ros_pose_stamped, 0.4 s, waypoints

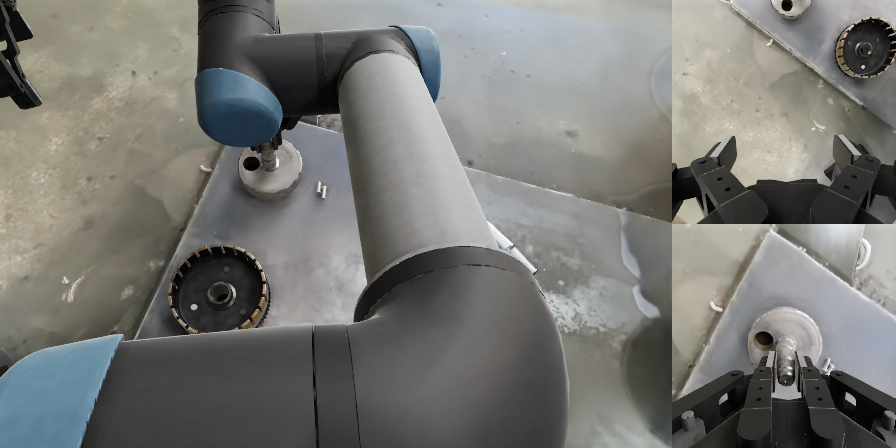R 482 176 100, 0 -1 -100, 71 -71 0, 17. L 325 338 309, 0 -1 -100, -65 -76 1, 85. Camera 144 -141 784, 37 22 -90, 52 -86 0
right_pose: {position: {x: 0.4824, y: 0.1764, z: 0.0998}, orientation: {x: 0.923, y: 0.384, z: -0.002, w: 0.002}}
right_gripper: {position: 0.0166}
left_pose: {position: {x: 0.3255, y: 0.3380, z: 0.3087}, orientation: {x: 0.937, y: -0.349, z: 0.003, w: 0.005}}
left_gripper: {position: 0.0849}

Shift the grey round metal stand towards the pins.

right_pose: {position: {x: 0.4734, y: 0.1576, z: 0.0915}, orientation: {x: 0.923, y: 0.384, z: -0.002, w: 0.002}}
right_gripper: {position: 0.0000}
left_pose: {position: {x: 0.3254, y: 0.3380, z: 0.3086}, orientation: {x: 0.937, y: -0.349, z: 0.003, w: 0.005}}
